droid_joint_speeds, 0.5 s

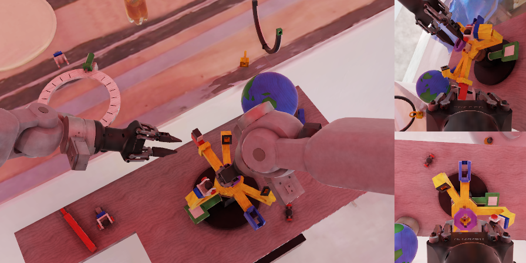R joints 45 72 -94 107 -36 34 -35, 430 18 58, 18 19 -97, -69 72 1, 47. L joints 143 29 -61 -94 -4 -36 -8, 480 150 39, 27 -84 -48, -57 26 -78, 29. Camera 99 29 882, 45 8 -89, 18 -98 0

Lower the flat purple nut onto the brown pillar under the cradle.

[-0.02, 0.00, -0.01, 0.00, -0.02, -0.01, 0.00, 0.97, 0.00, 0.00, 0.00, 0.00, 0.00, 0.00, 0.00, 0.70]
